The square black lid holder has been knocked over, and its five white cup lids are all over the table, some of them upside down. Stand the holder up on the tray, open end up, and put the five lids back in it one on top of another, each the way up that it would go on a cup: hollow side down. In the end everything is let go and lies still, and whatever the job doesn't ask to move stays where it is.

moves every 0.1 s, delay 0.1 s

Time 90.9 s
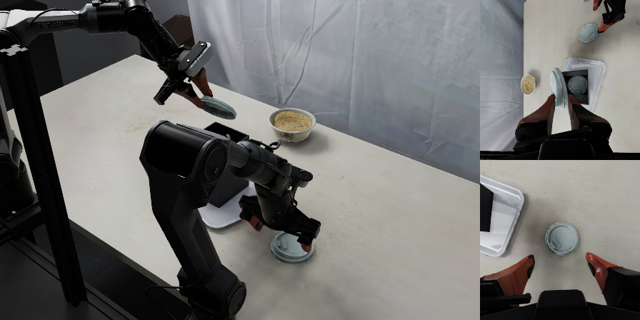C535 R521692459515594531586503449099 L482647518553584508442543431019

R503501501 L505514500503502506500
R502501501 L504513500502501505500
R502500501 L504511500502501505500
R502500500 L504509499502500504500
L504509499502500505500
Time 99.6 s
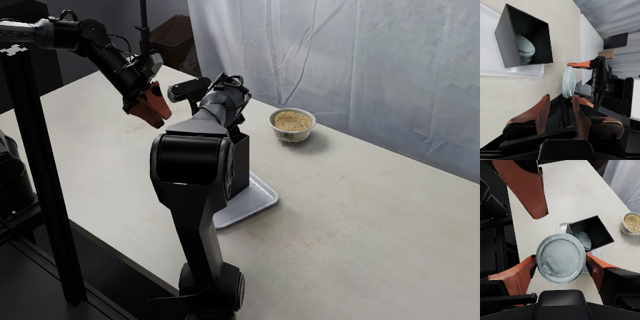C535 R477656487467579552582498557090 L461648499567563460544423453037

hold
hold
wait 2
R507497487 L502507504504500506500
R513493474 L504512508509501512500
R511495473 L504512508509501512500
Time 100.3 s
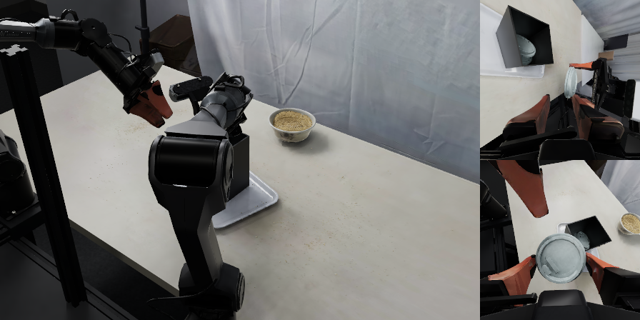C535 R481653484468577555583496555090 L462649501563568463549428451037

R511498469 L504514509512500513500
R513498465 L505515511514500514500
R511499470 L504512510512500512500
R503502481 L505513513513498512496
R499504491 L506515515516498513500
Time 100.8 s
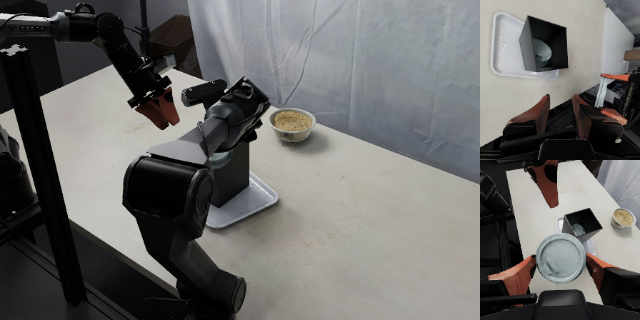C535 R486651475468578554583496556090 L464654504551582473560444442036

R497505495 L508516517520496514495
R497505496 L508516519522495514500
R497505496 L509514521523494512500
R497505496 L509513521523493510500
R498504497 L507508515516495506500
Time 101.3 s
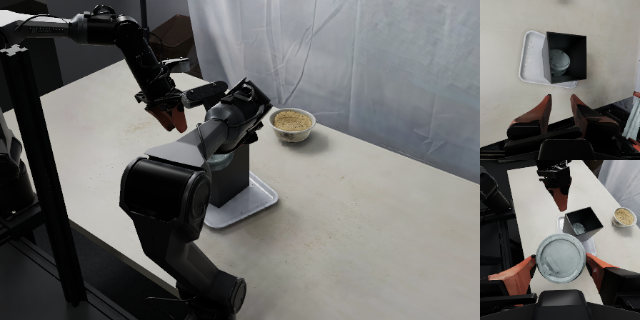C535 R486651474467578553583496556090 L467661511534594500572474436031

R499502498 L507506514515496504500
L508504513515496503500
L509504512516496503500
L507502509512497502500
L506501508510498501500
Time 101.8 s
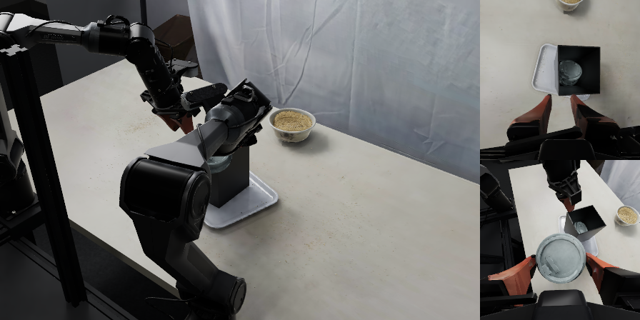C535 R485652473466578552582497556090 L469664516527594520578491438031

L506501508510498500500
L507501509511498500500
L508501509512498500500
L508500508512498500500
L506499505508499500500
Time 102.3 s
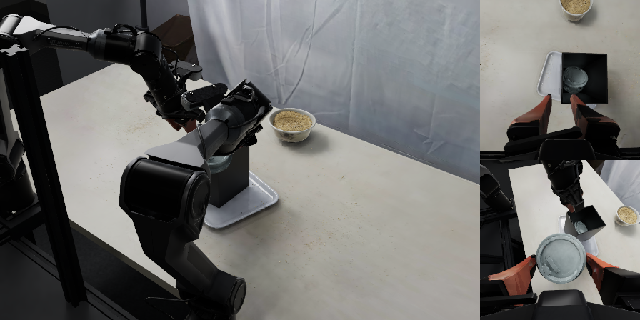C535 R485652473466578553582497556090 L470665518524592532580500440031

L504497503505500500500
L503497502503501500500
L503497501
L503497501
L503497501
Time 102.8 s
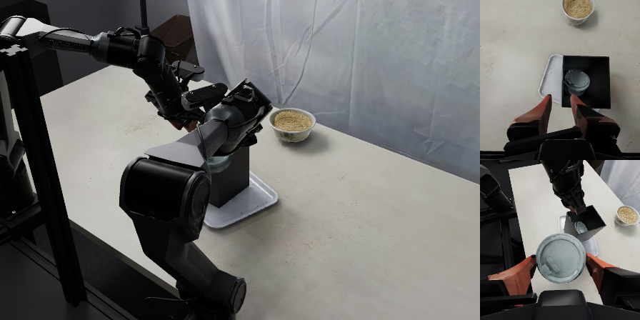C535 R485652473466578553582497556090 L471665519523591534580502440031

L502498501
L501499500
L501499500
hold
hold
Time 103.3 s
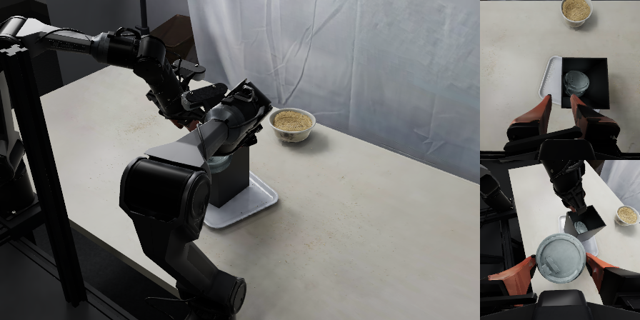C535 R485652473466578553582497556090 L471665519524590535580503439031

hold
hold
L505511504496501503500
L511522508493501506500
L512528510493502506500
L510528510494502504500
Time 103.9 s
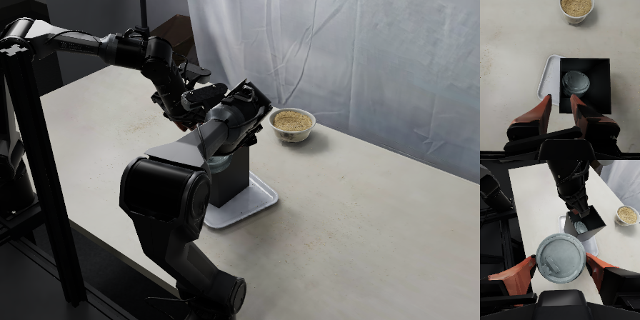C535 R485652473466578553582497556091 L474670521519593531579504439031

L508525508496501501500
L509522507
L506515504
L503509502
L501504501499501499468
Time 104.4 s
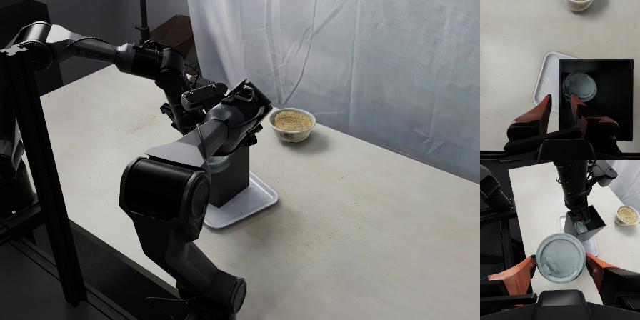C535 R485652473466578553582497556091 L476678523518594529579504438031

L501502501499500499468
L501502501499500500484
L500502500
L500502500
hold
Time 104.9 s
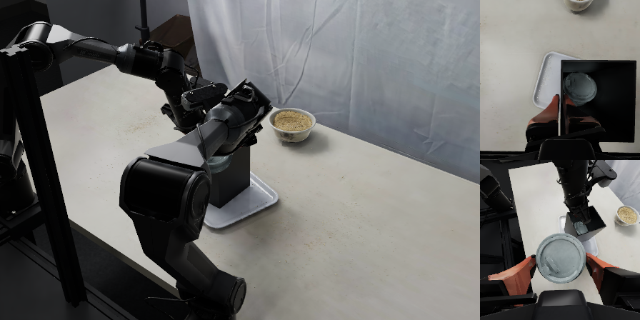C535 R485652473466578553582497556091 L476678524519594528579503438003

L502487502502502497497
L504472504506504495497
L505463505509508492497
L507455505511510488497
L509454504511513485497
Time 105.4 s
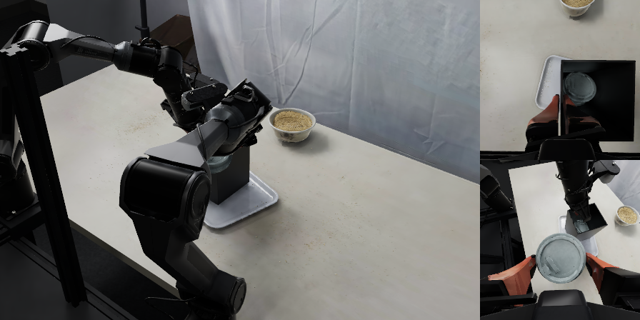C535 R485652473466578553582497556091 L476673526522592532575505434003

L511458503511514484497
L511462502510515484497
L511463502510515484497
L511463501509516483497
L512462501509516483497
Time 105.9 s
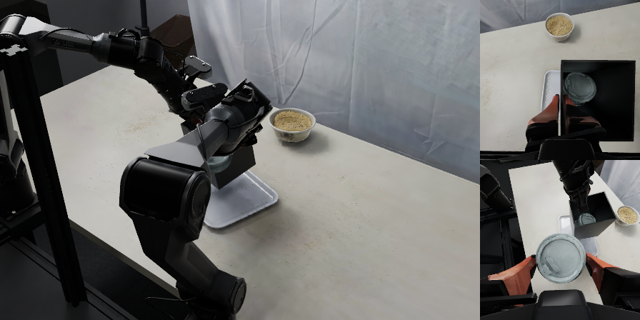C535 R485652473466578553582497556091 L478664526542584536560504420003

L511462503508515482497
L511461503508515482497
L511461503507515481497
L512460501506514480497
L512458501506513478497
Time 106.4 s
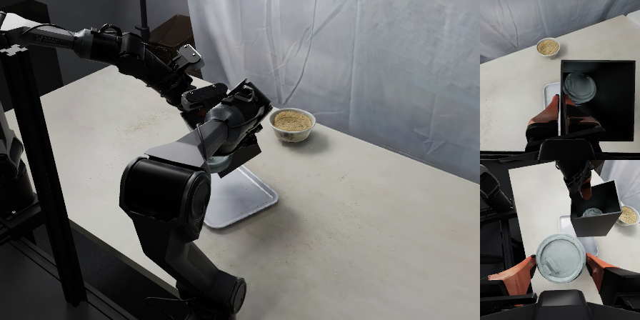C535 R485652473466578553582497556091 L480657529563571531541504409003

L512456500506512477497
L512453501506509475497
L512451501506507474497
L512450502506504473497
L511448503506502473497
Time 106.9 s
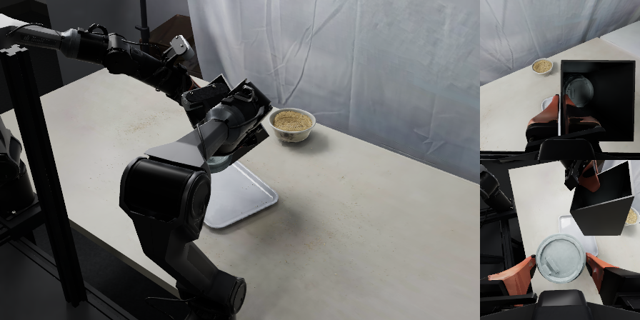C535 R485652473466578553582497556091 L482650529579555527531503405003

L511447504506501472497
L510446504506500471497
L509446504506500471497
L507445504506500471497
L506444504505500471497
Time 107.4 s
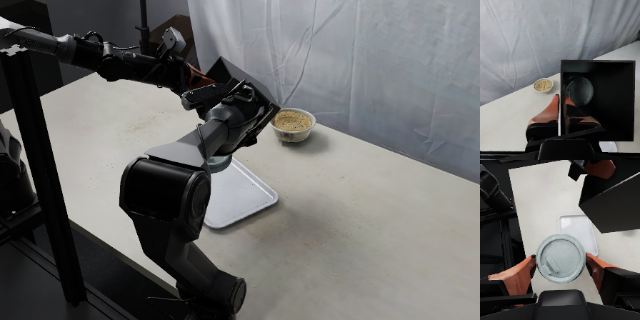C535 R485652473466578553582497556091 L486641531590531530530503405003

L506444503505500471497
L504453501504501477497
L503463499502501484497
L501472499501501489497
L501476498500500491497
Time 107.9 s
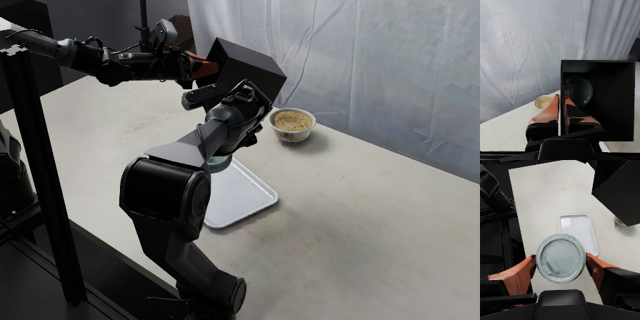C535 R485652473466578553582497556091 L487633533594514531531503405003

L501475498499500491497
L501474498500500491497
L501476498500501492497
L500480498500500493497
L499486498500500495497
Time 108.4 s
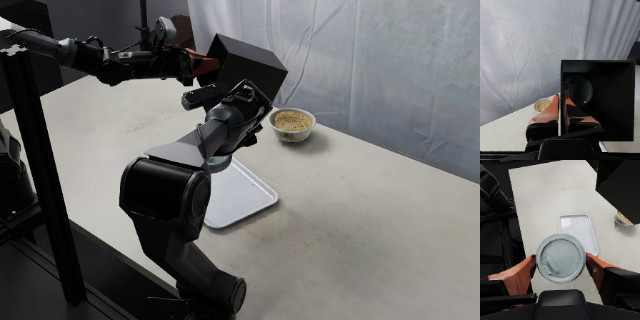C535 R485652473466578553582497556091 L488628533595507531531500405003

L499492499
L500497499
hold
hold
hold
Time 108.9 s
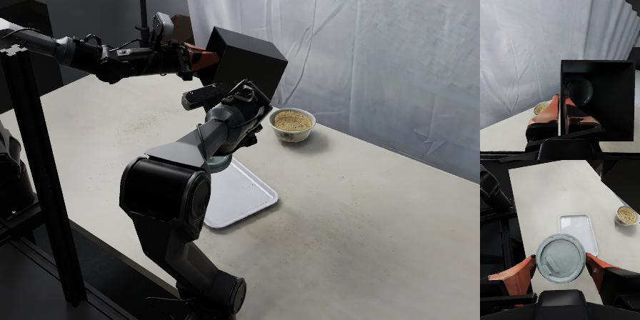C535 R485652473466578553582497556091 L488627533595506531531500405003

L498509498498500507497
L497518497496500514497
L495525496495500519497
L494529496494500521497
L494531495494500522497
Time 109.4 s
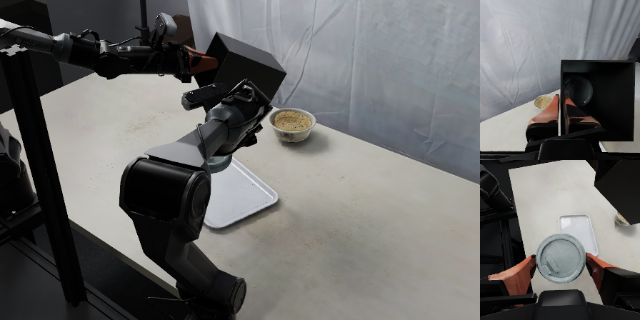C535 R485652473466578553582497556091 L486633531592525530531501405003

L494530495493500522497
L493530495493500521497
L493531495494499521497
L493533495494497522497
L494535496493495522497
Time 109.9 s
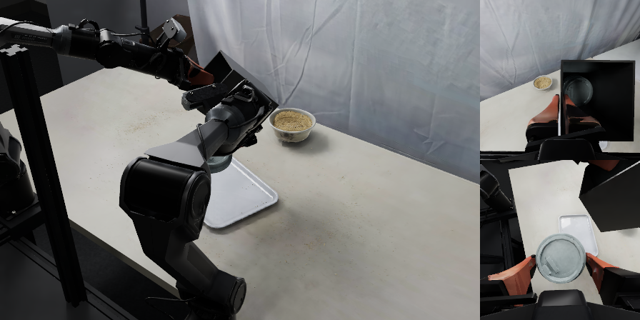C535 R485652473466578553582497556091 L484641529584547528532500405003

L493535498493491521497
L492535499493489520497
L492533500494486519497
L492531501494485518497
L491529502494484517497
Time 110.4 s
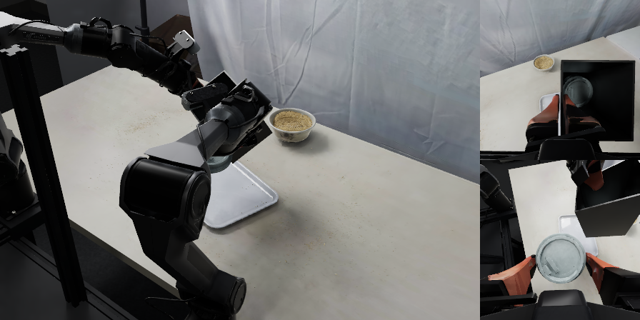C535 R485652473466578553582497556091 L482651527565569532546499411003

L490529502494483517497
L490529502494483517497
L489530502493483517497
L488530502493484516497
L487530501492484517497
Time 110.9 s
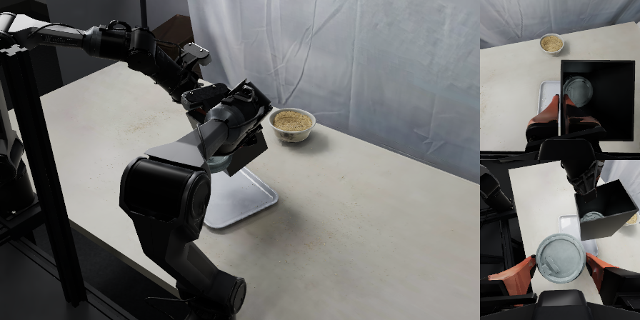C535 R485652473466578553582497556091 L481659526547581536562498422003

L486531499491485517497
L485532498490485517497
L484534498490487517497
L484536498490487517497
L485536500493491514497
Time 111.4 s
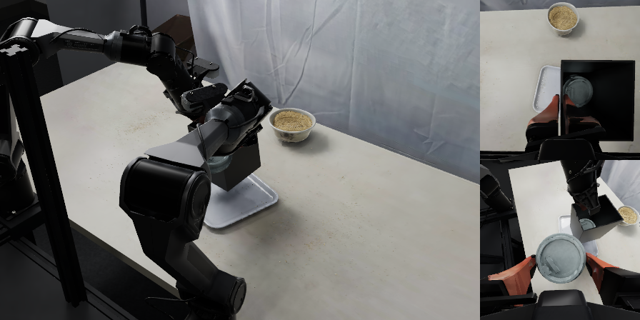C535 R485652473466578553582497556091 L480668523528591529575498433003

L485535503496494510497
L487529505499496508497
L488526505500497507497
L489520505501498506497
L489516505501498506497
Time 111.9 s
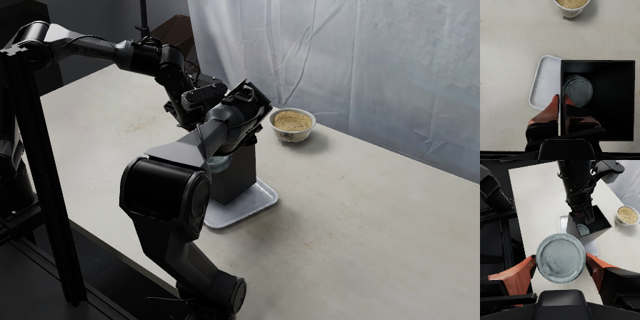C535 R485652473466578553582497556091 L479676522524594526578498437003

L489512506501499506525
L489511506501499506525
L488512506501499507516
L486512506501499508500
L486512505501499508500
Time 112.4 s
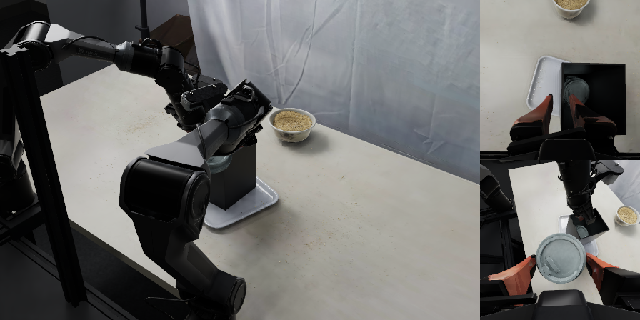C535 R485652473466578553582497556091 L479676523524593527578498437027

L488511504501499507500
L491510502501500505500
L491493497500500503500
L491475493499500501500
L491462489498501500500
